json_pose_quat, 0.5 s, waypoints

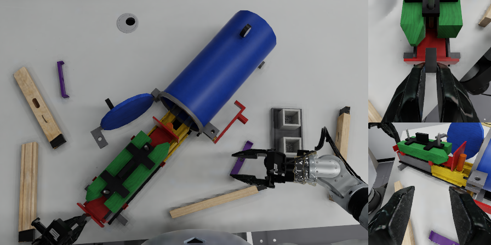R 190 -100 136, 13 96 -26, 98 -16 -9, 38. L 88 228 115, 51 -47 -72, -68 -73 -1, 10. Camera 123 12 839, 23 -1 -97, -4 -100 0
{"right": {"position": [0.190, -0.100, 0.136], "rotation": [0.420, -0.621, -0.493, -0.442], "gripper": 0.038}, "left": {"position": [0.088, 0.228, 0.115], "rotation": [0.135, 0.863, -0.341, 0.349], "gripper": 0.010}}

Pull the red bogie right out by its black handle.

{"right": {"position": [0.201, -0.097, 0.148], "rotation": [0.402, -0.602, -0.516, -0.458], "gripper": 0.039}, "left": {"position": [0.088, 0.226, 0.115], "rotation": [0.135, 0.864, -0.335, 0.352], "gripper": 0.004}}
